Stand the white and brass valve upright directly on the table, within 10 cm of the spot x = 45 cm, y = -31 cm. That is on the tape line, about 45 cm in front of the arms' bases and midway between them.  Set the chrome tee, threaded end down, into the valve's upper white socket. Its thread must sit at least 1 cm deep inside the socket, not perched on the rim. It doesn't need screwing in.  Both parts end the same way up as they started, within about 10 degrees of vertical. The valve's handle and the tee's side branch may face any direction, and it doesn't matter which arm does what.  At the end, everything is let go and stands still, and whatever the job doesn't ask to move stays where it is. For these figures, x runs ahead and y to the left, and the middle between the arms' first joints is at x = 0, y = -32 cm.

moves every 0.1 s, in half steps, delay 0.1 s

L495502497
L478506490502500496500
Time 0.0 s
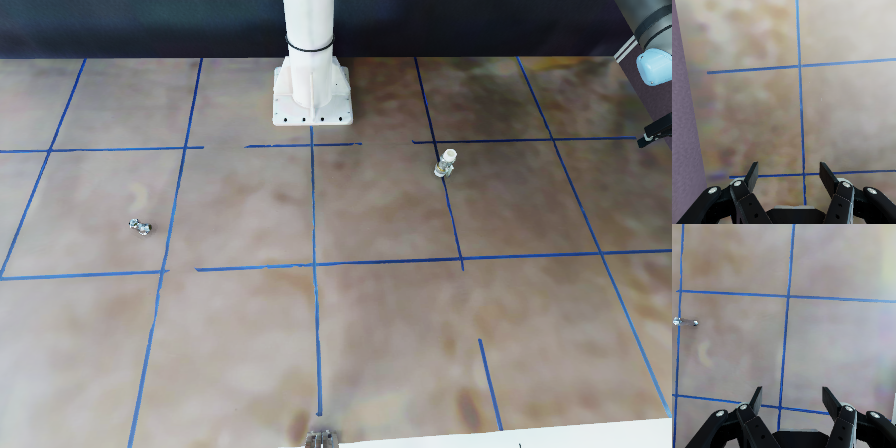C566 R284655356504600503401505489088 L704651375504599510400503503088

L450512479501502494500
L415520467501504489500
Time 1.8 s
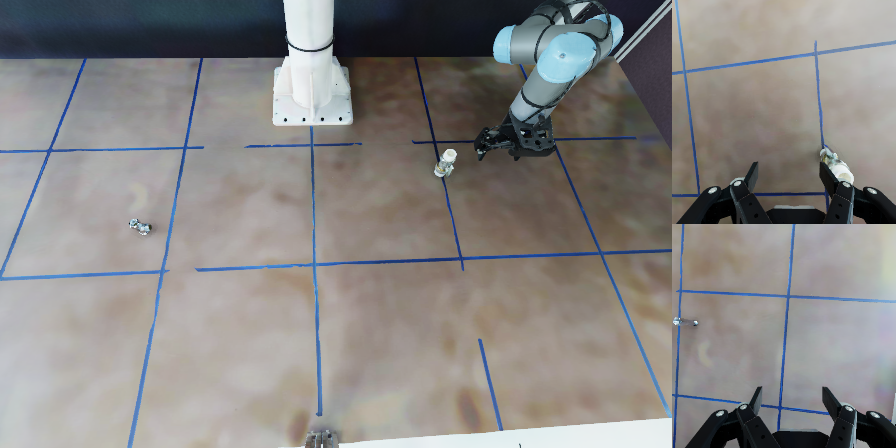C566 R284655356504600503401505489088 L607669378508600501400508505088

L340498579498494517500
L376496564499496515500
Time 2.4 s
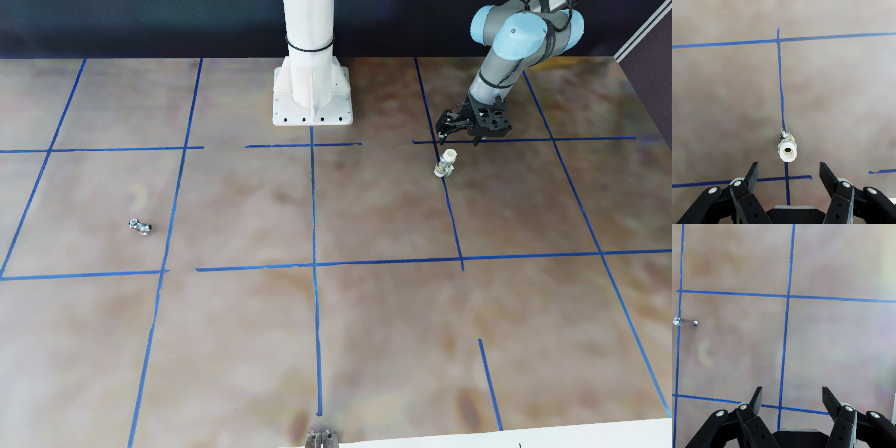C566 R284655356504600503401505489088 L588669388501600500400501503088

L492498502
L495498502
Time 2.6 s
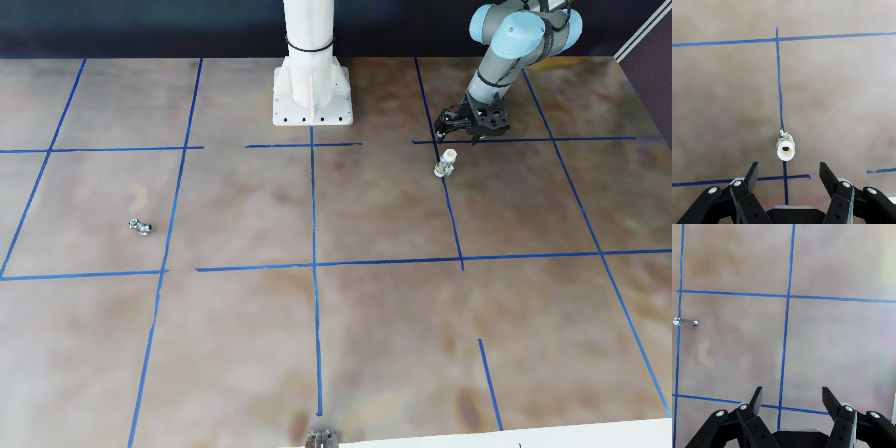C566 R284655356504600503401505489088 L587669389500600500400500503088

L496498500
L496498500
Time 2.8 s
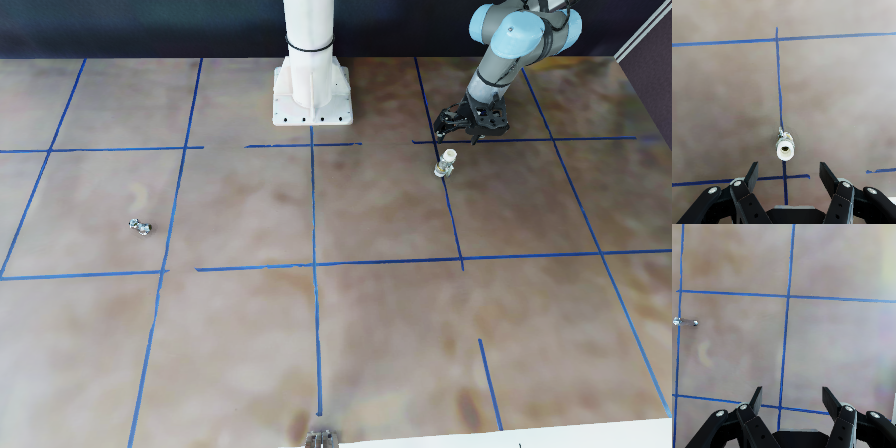C566 R284655356504600503401505489088 L587669389500600500400500503088

L496498500
hold
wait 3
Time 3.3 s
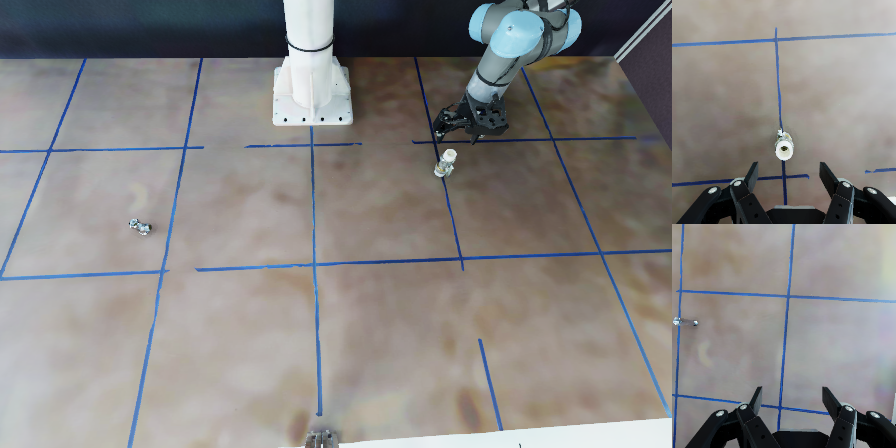C566 R284655356504600503401505489088 L586669389500600500400500503088

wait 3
R503500499
R509502491502502501500
R521506482501506503500
R536510472502510505500
R553516461501516507500
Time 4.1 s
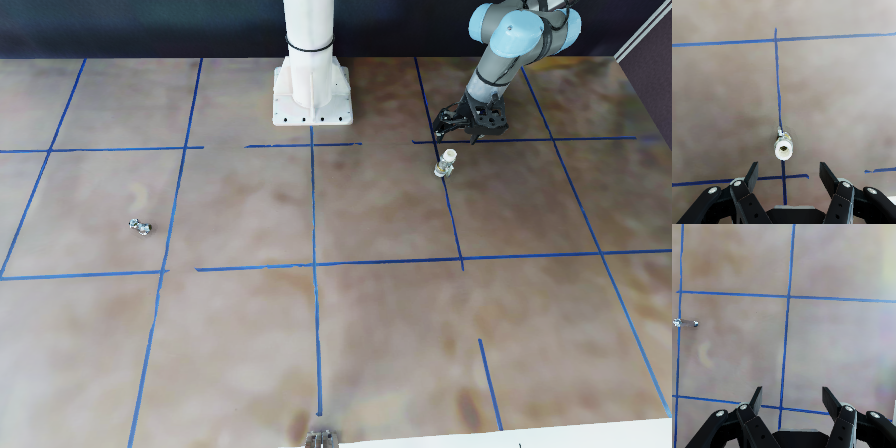C566 R285655355504600504401504490088 L586669389500600500400500503088

R571520450502520508500
R591526443501524510500
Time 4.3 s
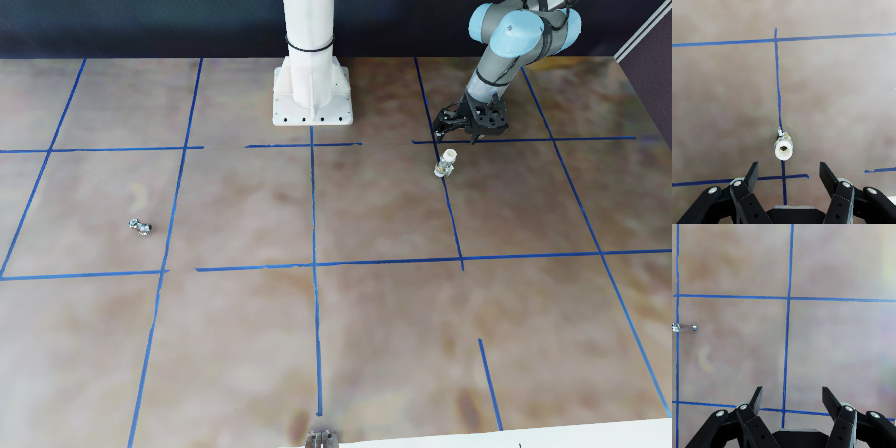C566 R288656353503600504400503493088 L586669389500600500400500503088

R608532436501526510500
R626538432499530511500
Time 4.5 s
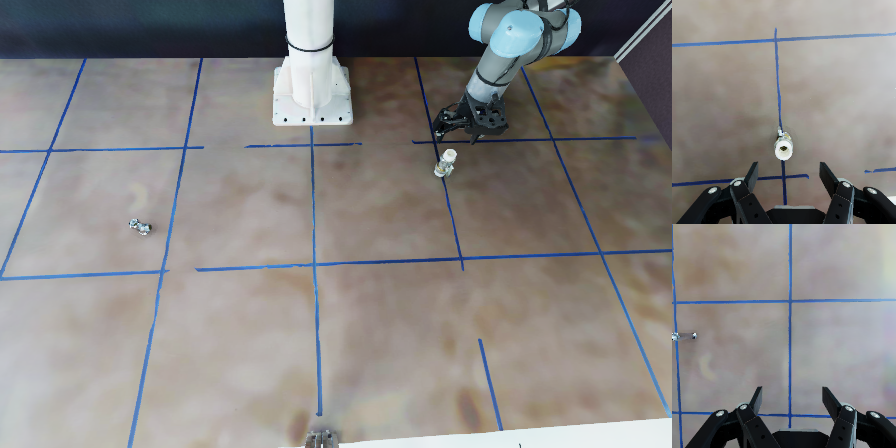C566 R295658349500600505400500499088 L586669389500600500400500503088

R644542433497532510500
R659546434497534510500
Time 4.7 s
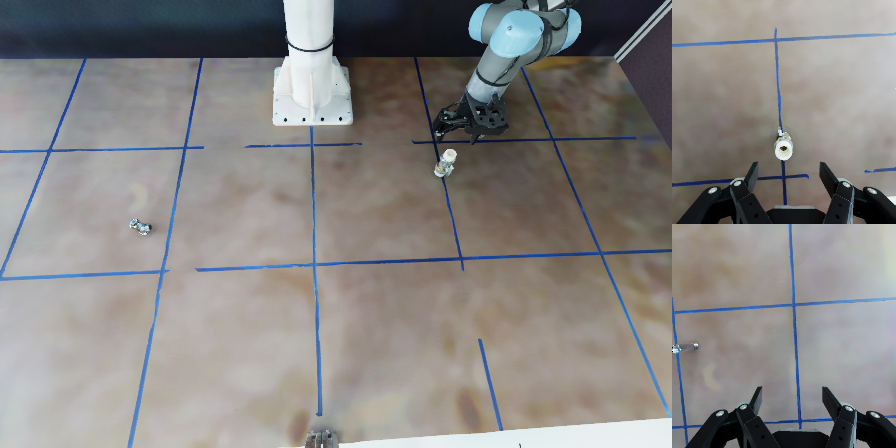C566 R300660346499600505400499504088 L586669389500600500400500503088

R674550440496536507500
R686554447494536506500
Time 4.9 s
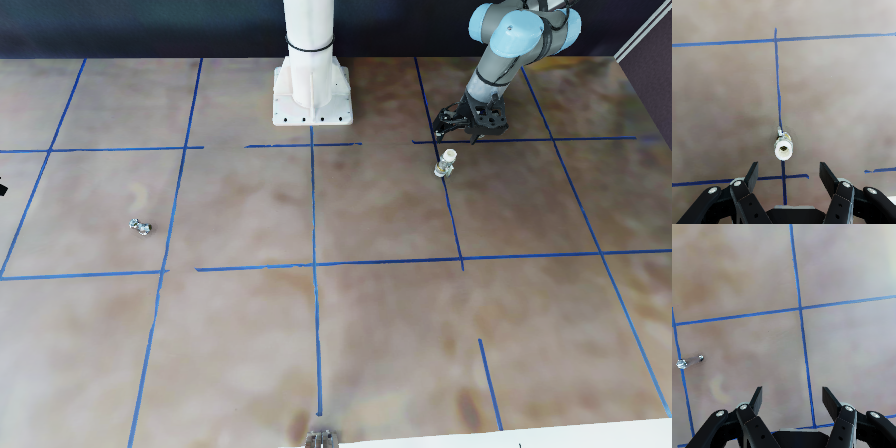C566 R309662341497600504401497511088 L586669389500600500400500503088

R695558456495538504500
R703560467495538502500
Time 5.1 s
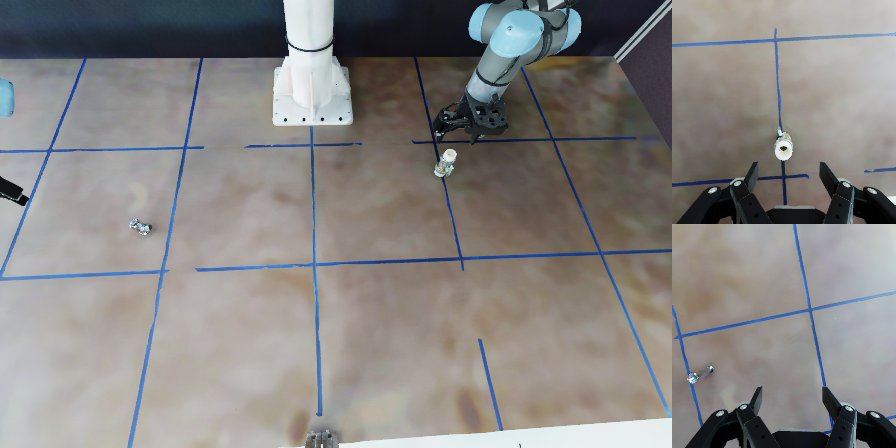C566 R320665338496600504402495518088 L586669389500600500400500503088

R704558477494538499500
R704558489495538497500
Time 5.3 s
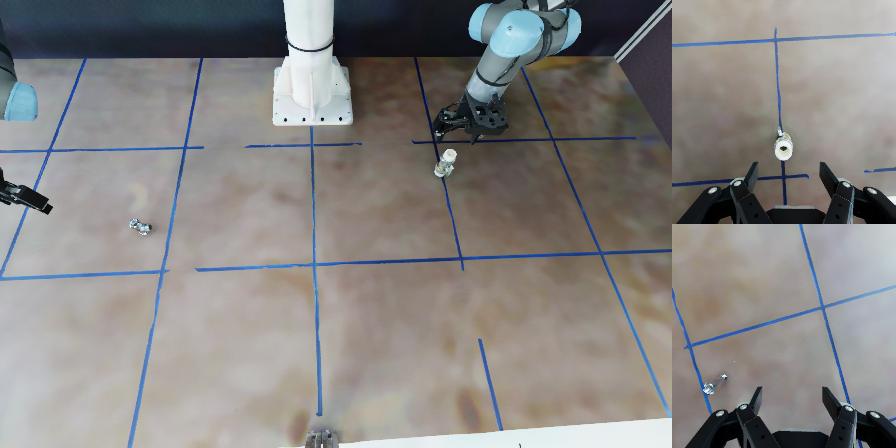C566 R332669336495600503404495526088 L586669389500600500400500503088

R699554500495536497500
R689550508496534495500
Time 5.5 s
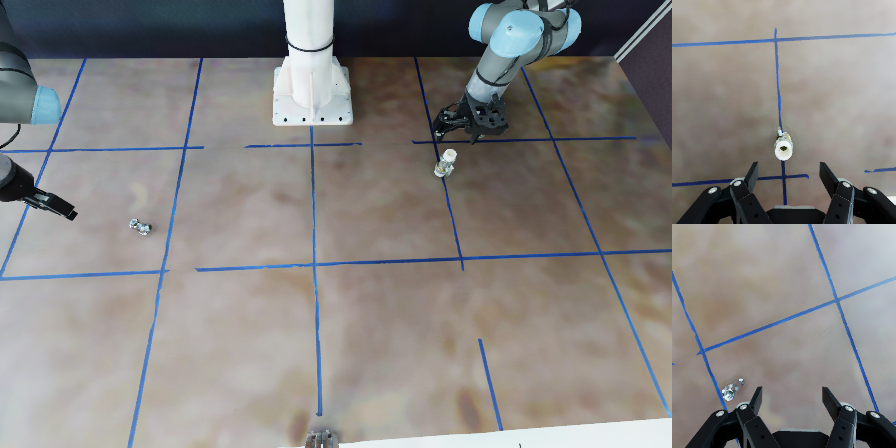C566 R344673335496600502406496534088 L586669389500600500400500503088

R675546514496530495500
R657540518497528494500
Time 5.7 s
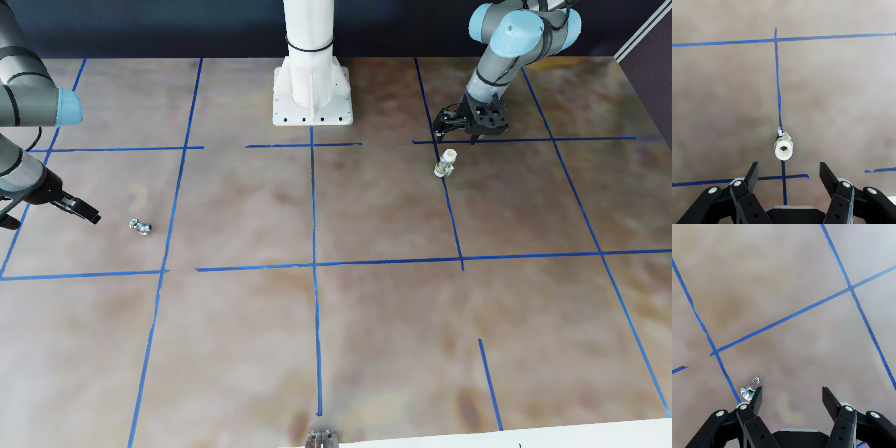C566 R355676335497600501409497541088 L586669389500600500400500503088

R635534520497524494500
R611526518498520495500
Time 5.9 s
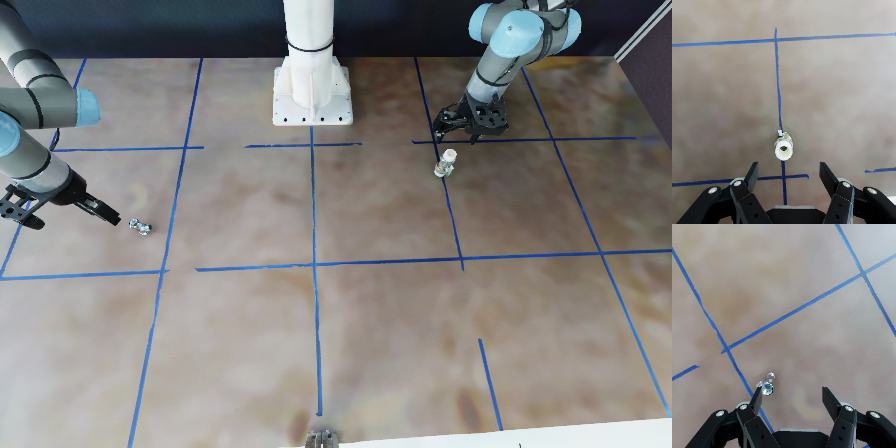C566 R365678336498600501411498546087 L586669389500600500400500503088

R581518515499514497500
R553512511499508497500
